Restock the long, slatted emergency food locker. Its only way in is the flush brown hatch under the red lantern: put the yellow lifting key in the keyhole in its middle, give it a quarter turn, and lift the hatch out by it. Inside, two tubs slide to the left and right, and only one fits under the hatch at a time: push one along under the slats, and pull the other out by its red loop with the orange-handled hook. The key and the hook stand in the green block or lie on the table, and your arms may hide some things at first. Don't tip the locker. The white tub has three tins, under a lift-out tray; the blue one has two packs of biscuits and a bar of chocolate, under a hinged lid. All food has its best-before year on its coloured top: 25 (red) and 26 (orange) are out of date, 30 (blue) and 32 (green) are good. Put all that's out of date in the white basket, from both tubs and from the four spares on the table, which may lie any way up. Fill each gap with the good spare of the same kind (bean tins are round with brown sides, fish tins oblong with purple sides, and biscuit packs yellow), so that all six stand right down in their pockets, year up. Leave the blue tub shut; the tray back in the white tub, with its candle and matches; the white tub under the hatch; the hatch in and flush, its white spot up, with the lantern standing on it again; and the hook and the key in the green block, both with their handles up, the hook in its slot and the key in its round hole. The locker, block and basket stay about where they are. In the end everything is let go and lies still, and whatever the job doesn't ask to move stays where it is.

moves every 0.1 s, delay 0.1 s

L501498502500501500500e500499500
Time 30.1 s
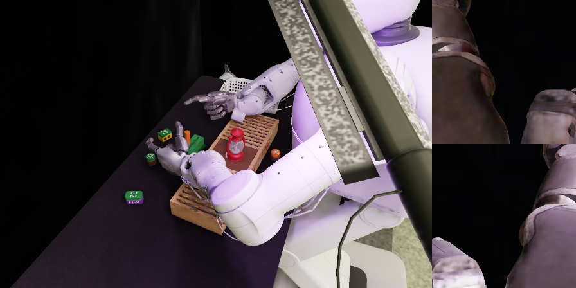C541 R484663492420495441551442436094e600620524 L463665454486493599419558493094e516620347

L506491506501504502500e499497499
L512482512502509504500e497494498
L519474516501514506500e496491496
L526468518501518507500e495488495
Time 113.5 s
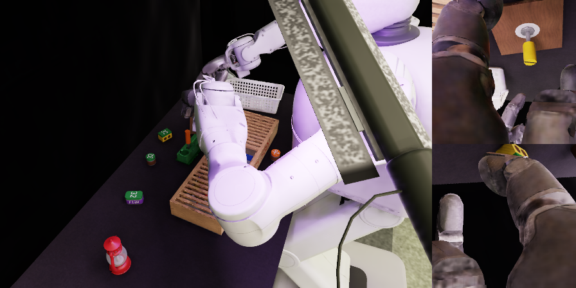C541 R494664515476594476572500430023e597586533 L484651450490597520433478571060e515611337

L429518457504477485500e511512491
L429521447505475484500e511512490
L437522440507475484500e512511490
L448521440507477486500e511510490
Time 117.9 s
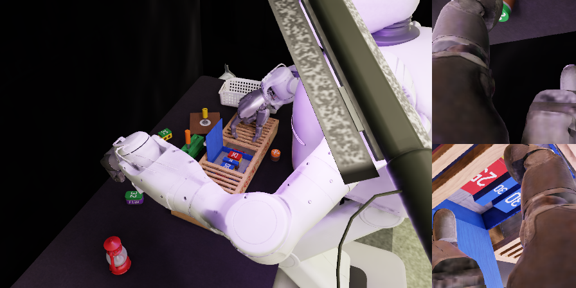C541 R529676465493598480595500468051e624629521 L444664414508594533403500525060e522617331

hold
hold
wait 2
R496502496501500500500
R492505492502500499500
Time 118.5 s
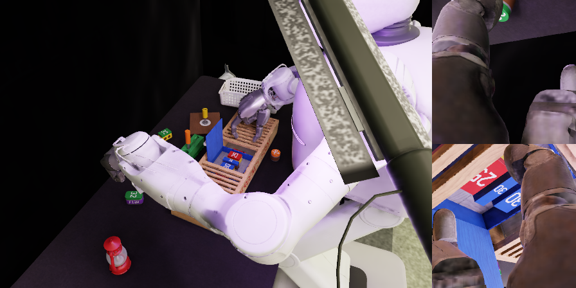C541 R529676464493598481595500467051e623631519 L444664414508594533403500525060e522617331

R491506491503500499500
R491505491503500499500e493521481
R492505491503500499500e496522478
R493507490
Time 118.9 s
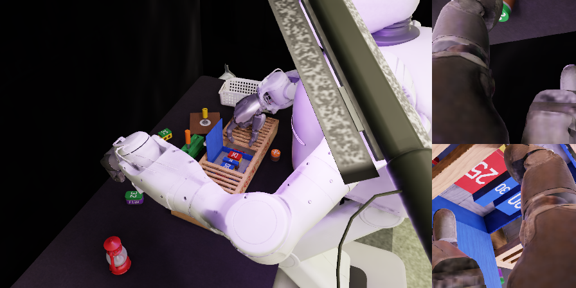C541 R525679461495599485595500467051e620637514 L444664414508594533403500525060e522617331

R493508493501500500500
R494508494502499500500e499514483
R495507495e500516480
R496507494501500499500
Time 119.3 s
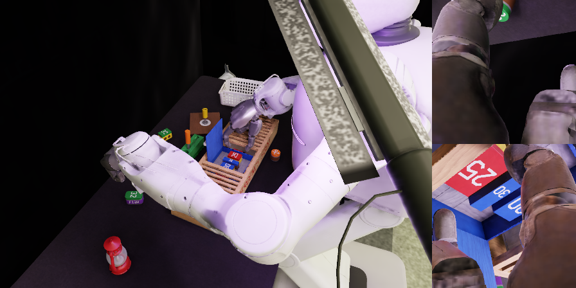C541 R522682458495599487595501468051e618642508 L444664414508594533403500525060e522617331

R496506495
R496505495
R496504496501500500500e498507489
R496504497e499507489
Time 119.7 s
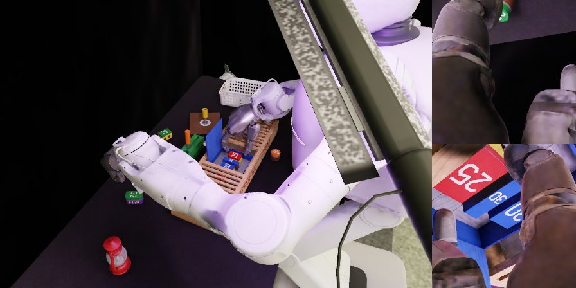C541 R521684457496599489595501468051e617645505 L444664414508594533403500525060e522617331

R499503497
R500503499
R500504500
R500505500
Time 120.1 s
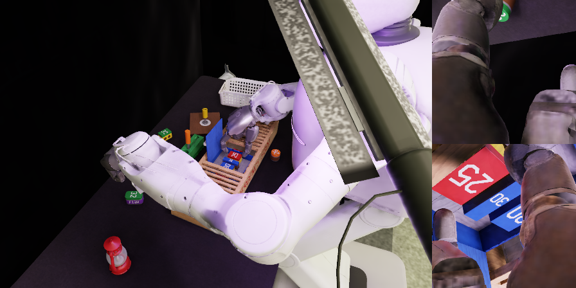C541 R520686456496599489595500468051e617646503 L444664414508594533403500525060e522617331

R500504500
R500504499
R500504499
R500504500
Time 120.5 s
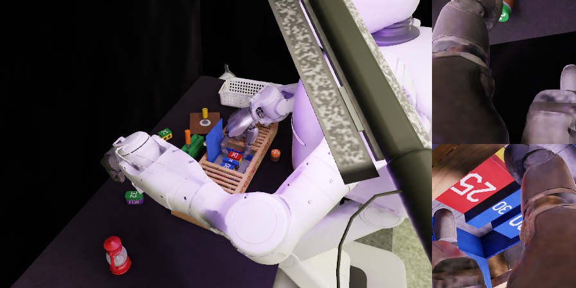C541 R520688456496599489595500468051e617646503 L444664414508594533403500525060e522617331

R500503500
R500503500
R500504499
R500504499
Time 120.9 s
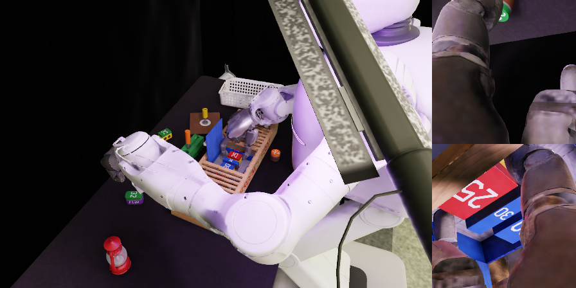C541 R520689456496599489595500468051e617646503 L444664414508594533403500525060e522617331

R500504500
R500503500
R500503499
R500501499
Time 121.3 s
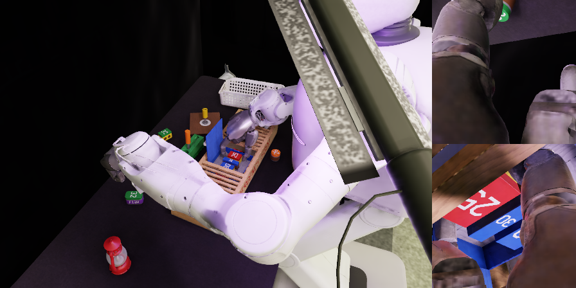C541 R520690456496599490595500468051e617646502 L444664414508594533403500525060e522617331

hold
hold
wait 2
R500500500501500499469
R500500500501500499469
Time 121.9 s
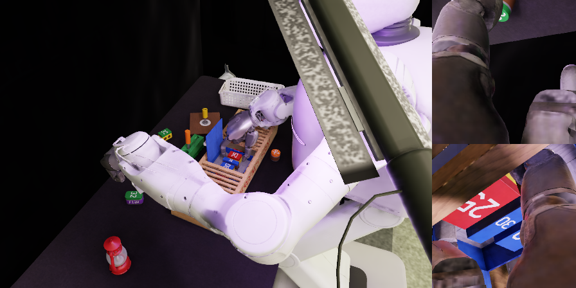C541 R520690456497599490595500468042e617646502 L444664414508594533403500525060e522617331

R500500501500500500483
R500500501500500500483
R500500500500500500483
hold
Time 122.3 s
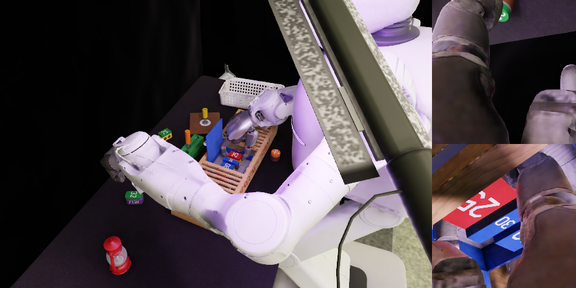C541 R520690456496599490595500468042e617646502 L444664414508594533403500525060e522617331

hold
R500489500
R500478500
R500470500
R500466500
R499471500
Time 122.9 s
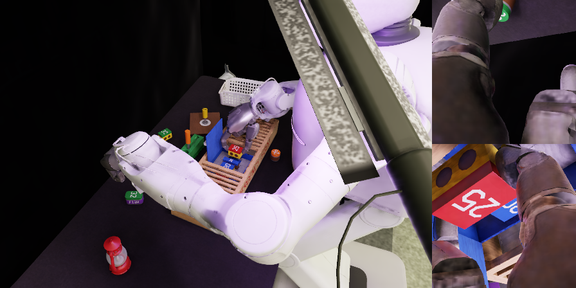C541 R521679456497599490595500468042e616646502 L444664414508594533403500525060e522617331

R499477500
R500488500e500504493
R500497500e502504494
hold
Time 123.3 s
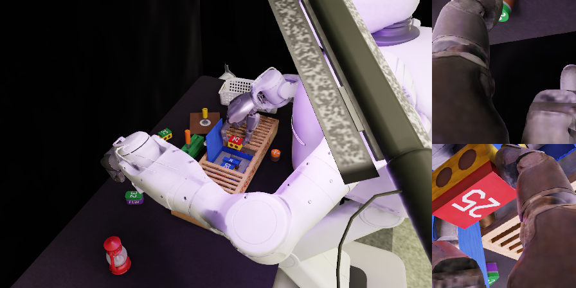C541 R520673456496599490595500468042e615647501 L444664414508594533403500525060e522617331

hold
hold
R500498500500498500490e499497505
R501492503498494500490e497488519
R503484507496490501490e496474537
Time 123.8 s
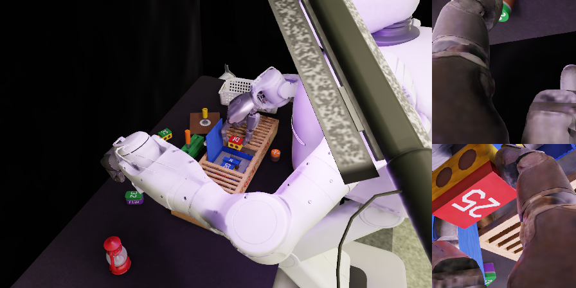C541 R521671456497599488596499472042e614643506 L444664414508594533403500525060e522617331

R506477513495488500490e497461548
R510472519493487499490e501450550
R514467524492490498490e508444547
R516465526492493497490e514442539
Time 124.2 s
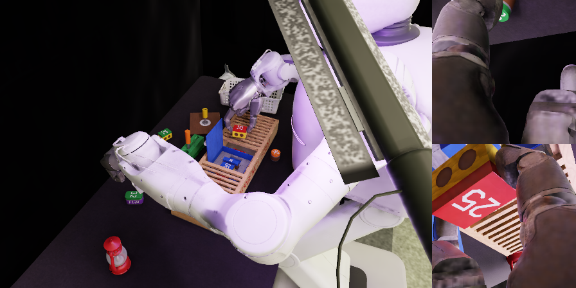C541 R525660463502597477599496490042e615626522 L444664414508594533403500525060e522617331

R515465524492496498490e518448529
R512470519493499499490e518460518
R507481512496500500490e513475509
R503492505e506490503
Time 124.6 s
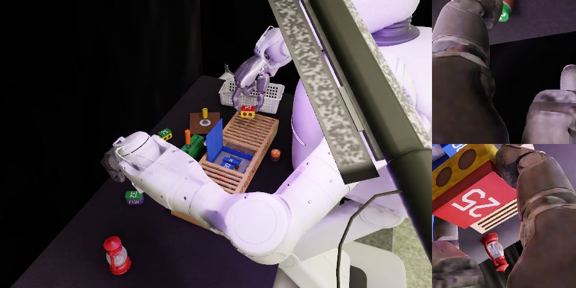C541 R530648470504595468600493494042e621610532 L444664414508594533403500525060e522617331

R501498501
hold
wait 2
R497504507501501500490e500498501
R489514529507504500490e500493502
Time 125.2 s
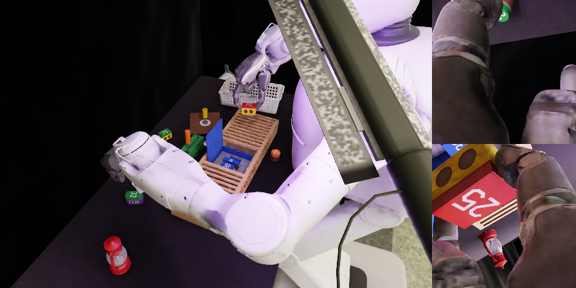C541 R530648471504595468600493493042e622607533 L444664414508594533403500525060e522617331

R482525558515507501490e500487504
R482531585521509501490e502481505
R488531606525510500490e505479505
R498526619527510498490e506479504
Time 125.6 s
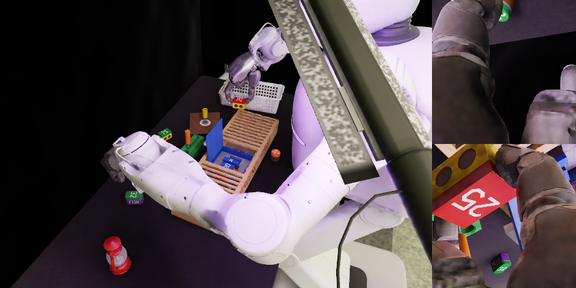C541 R524661506502600497598498480042e623601535 L444664414508594533403500525060e522617331

R509519620527509496490e507480503
R518510609524507495490e508483502
R521504585518506495490e508487501
R516501552511504497490e505493500
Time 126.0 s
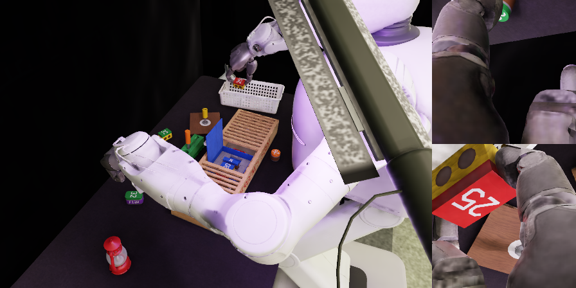C541 R530666551511595530595500468042e625594536 L444664414508594533403500525060e522617331

R506499519505501499490e503497500
R501500503
hold
hold
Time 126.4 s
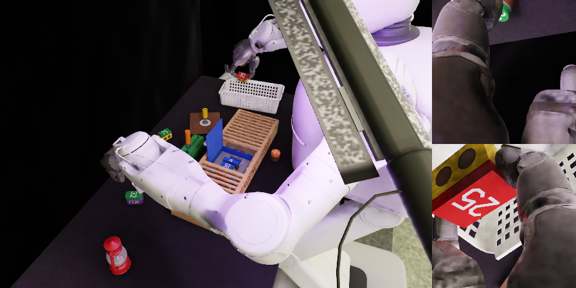C541 R532666555512593534595500467042e625595536 L444664414508594533403500525060e522617331

hold
R498523502e492507500
R498568501e478521498
R502577498e476525497
R503540496e488514498
R500508499
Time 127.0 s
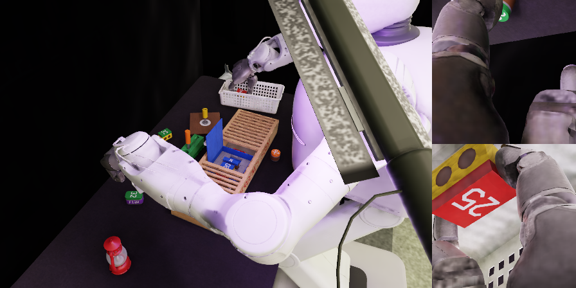C541 R532689555512593534595500467042e620600535 L444664414508594533403500525060e522617331

hold
hold
hold
R500500500500500500514
R500500500500500500514
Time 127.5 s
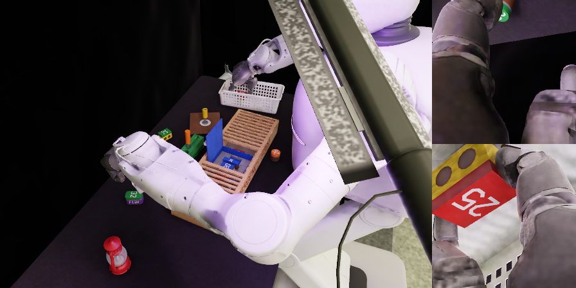C541 R532689555512593534595500467042e619600535 L444664414508594533403500525060e522617331

R500500500500500500509
hold
hold
hold
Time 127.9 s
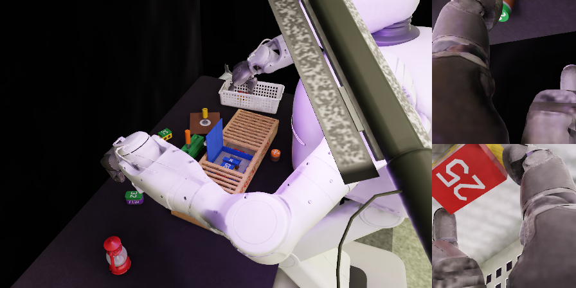C541 R532689555512593534595500467050e620600535 L444664414508594533403500525060e522617331

hold
R500484500
R500468500
R500457501
R500453501
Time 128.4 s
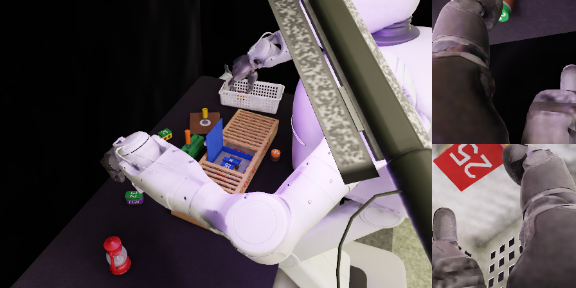C541 R532678555512593534595500468050e623597535 L444664414508594533403500525060e522617331

R500461501499500500493
R501472500499500500493
R501486499
R501496500
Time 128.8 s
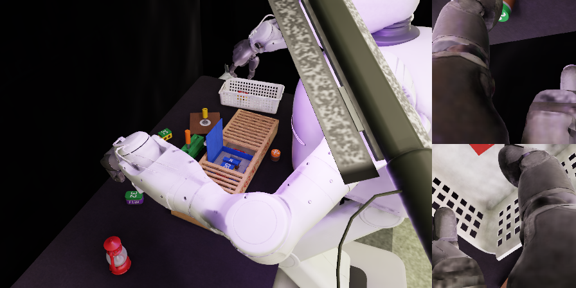C541 R532666556511593534595500468046e626593536 L444664414508594533403500525060e522617331

hold
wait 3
R487498491498500503500e494503500
R454493470491501511500e477509500
R423485445483502519500e460517498
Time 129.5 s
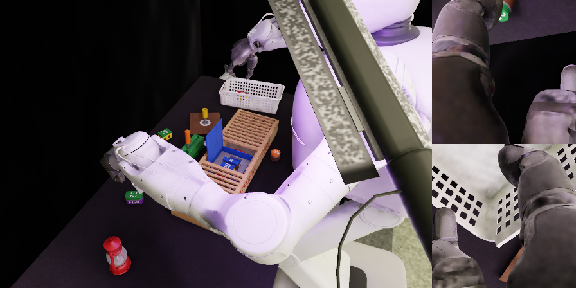C541 R523664550505596528594505466046e621595535 L444664414508594533403500525060e522617331

R414480429478504521500e453522494
R426480431478505518500e457522491
R454486453484504511500e472515492
R483495481494502504500e489507496
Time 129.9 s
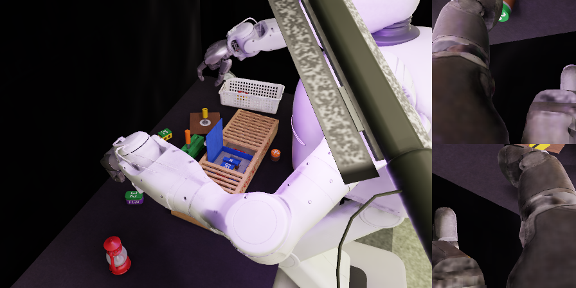C541 R494656525481598500589517457046e607602534 L444664414508594533403500525060e522617331

R497499497
hold
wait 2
R495505496497501501500e495502498
R481517482491503502500e483509493
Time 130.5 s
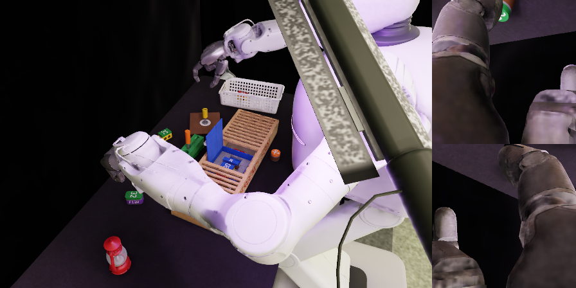C541 R492657523480598498588517456046e602604531 L444664414508594533403500525060e522617331

R467531466484506504500e468516486
R458542454480509505500e459521478
R456546450479513505500e455523471
R459545450481516505500e456523466
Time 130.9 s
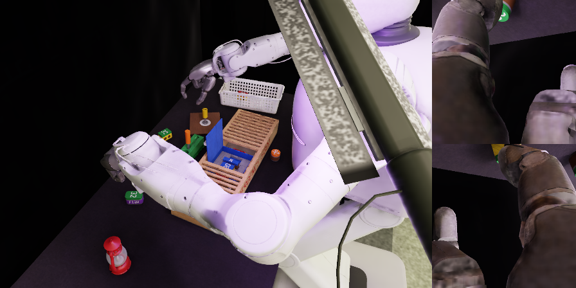C541 R476673507471592475579509440046e589611524 L444664414508594533403500525060e522617331

R467539457484516504500e462520465
R476530467488513503500e471515470
R486517481494509501500e483509480
R494506492498504500500e493504492
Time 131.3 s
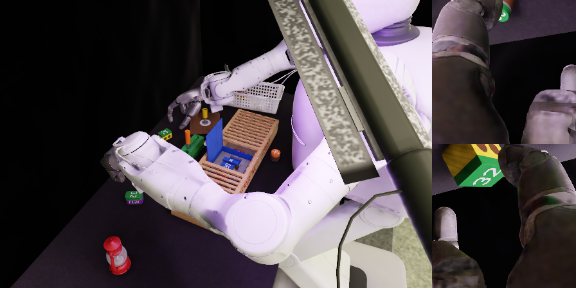C541 R465686493461586466566500425046e577617513 L444664414508594533403500525060e522617331

R498501499
hold
hold
hold
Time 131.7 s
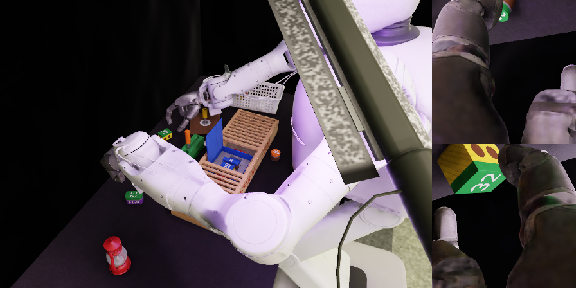C541 R465686493461586467565500424046e575618511 L444664414508594533403500525060e522617331

R495501497
R490502496
R489502495500499500500
R491502496
R492502497
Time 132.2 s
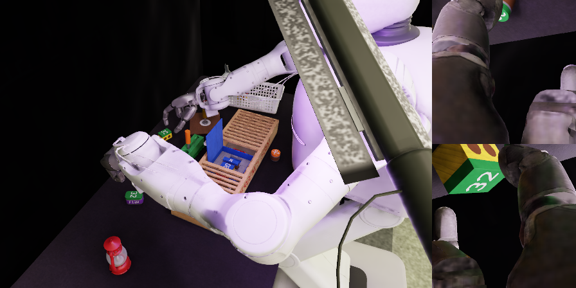C541 R461687492461586466566500424046e572619507 L444664414508594533403500525060e522617331

R492502497500499500500
R493502497
R494501497
R496503498
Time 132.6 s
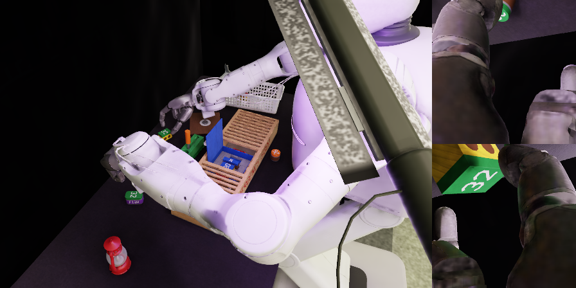C541 R458688491461586466566500425046e570619504 L444664414508594533403500525060e522617331

R498504499
R499505499
R499505499
R499504499
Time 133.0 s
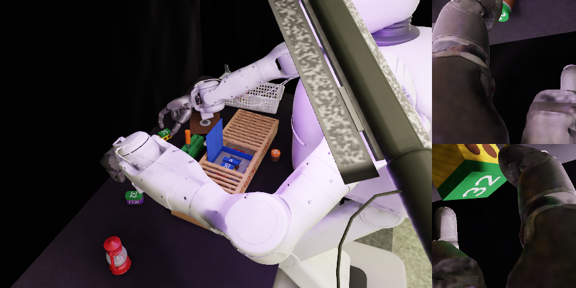C541 R457690491461586466566500425046e568620502 L444664414508594533403500525060e522617331

R499503499
R499503499
R499504500
R499504500
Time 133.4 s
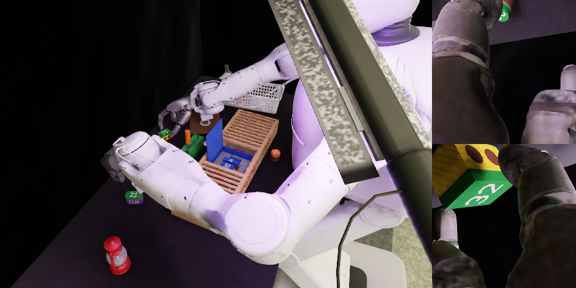C541 R457691491461586466566500425046e568621500 L444664414508594533403500525060e522617331

R499503499
R499503499
R499503500
R499504500
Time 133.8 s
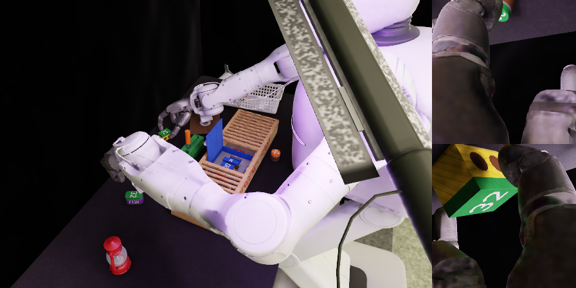C541 R456693491461586466566500425046e567621498 L444664414508594533403500525060e522617331

R500504499
R500503499
hold
hold
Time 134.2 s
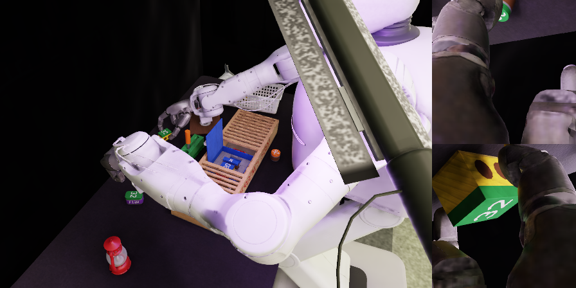C541 R456694490461586466566500425046e567622497 L444664414508594533403500525060e522617331

hold
hold
R499500500
hold
R500500500500499500464
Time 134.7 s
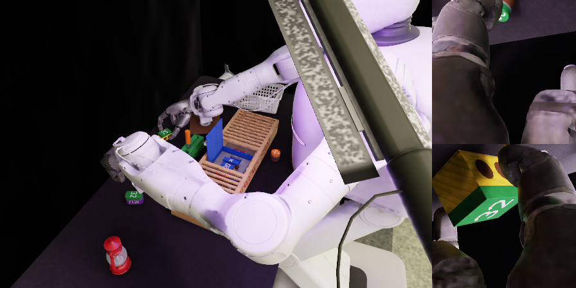C541 R456694490461586466566500425046e566622497 L444664414508594533403500525060e522617331

R500500501500499500464
R500500501500500500486
R500500500500500500486
R500500500500500500486
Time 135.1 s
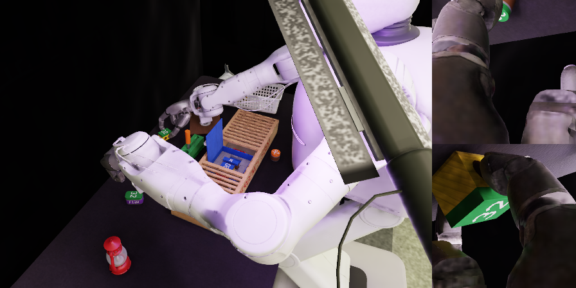C541 R456694490461586466567500425025e567621498 L444664414508594533403500525060e522617331

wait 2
R500492500
R500483500
R499481502
R500484502
R500491501
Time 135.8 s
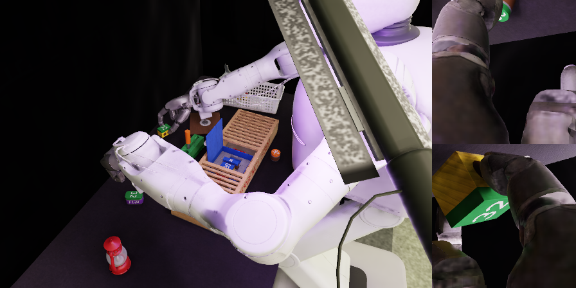C541 R456687490461586466567500426025e568619502 L444664414508594533403500525060e522617331

R500498501
hold
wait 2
R501490500
R502480500
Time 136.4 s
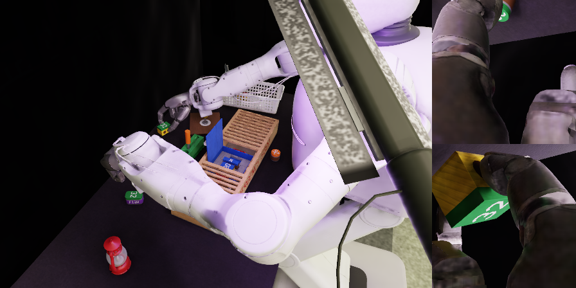C541 R456685490462586466567500426025e569617505 L444664414508594533403500525060e522617331

R505473502
R509471500
R510476501
R510481501
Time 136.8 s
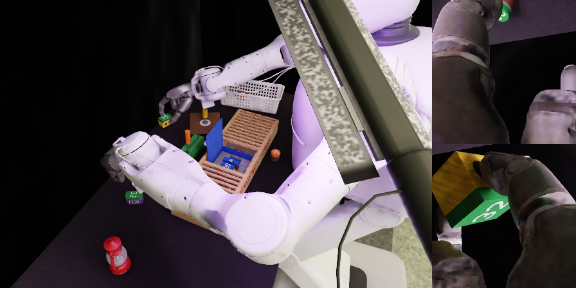C541 R459674490461586466567500426025e572613511 L444664414508594533403500525060e522617331

R506490501
R501497501
hold
hold
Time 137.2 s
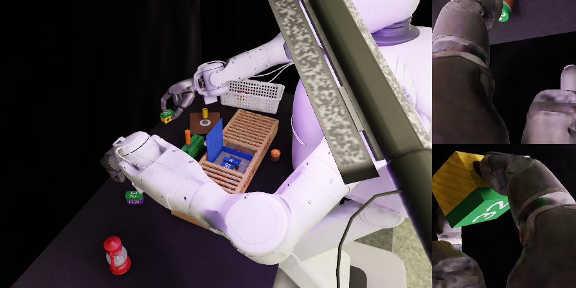C541 R460671490461586466567500426025e575612515 L444664414508594533403500525060e522617331

R503501500500498500490e503500502
R512501501501493501490e510499509
R524502501503485503490e521498518
R538503500504479503490e530496524
R553505496504475502490e538494528
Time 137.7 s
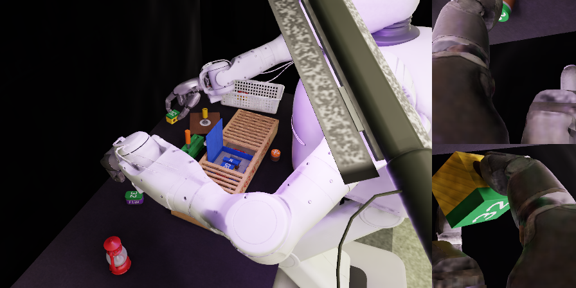C541 R470672489466586461581505441025e583611521 L444664414508594533403500525060e522617331

R567506493504472501490e545491528
R580506490503470499490e550488526
R588504488501470498490e552486522
R590502487499471496490e551485517
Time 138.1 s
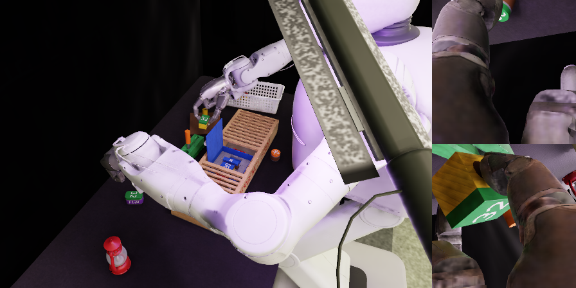C541 R503674484486587453598506482025e602606530 L444664414508594533403500525060e522617331

R586499487499474496490e547485512
R576496488499479496490e541486508
R559496490498484496490e531489504
R535497494498491498490e518493502
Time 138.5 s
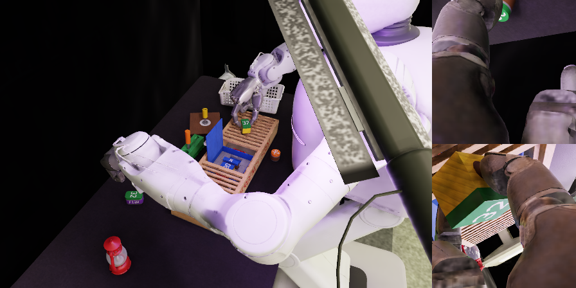C541 R535673478507586450599500514025e618601535 L444664414508594533403500525060e522617331

R513499498500497499490e507497501
hold
hold
hold
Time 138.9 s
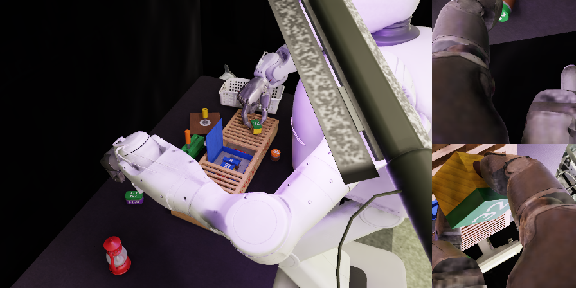C541 R538672478509586450599499517025e621600535 L444664414508594533403500525060e522617331

hold
R500505500e498502500
R500515500e494506499
R500516500e494506499
R500508499e497503499
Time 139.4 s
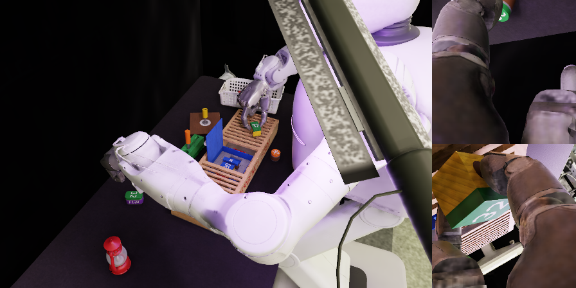C541 R538677478509586450599499517025e620601535 L444664414508594533403500525060e522617331

hold
hold
hold
hold
R500500500500499500516
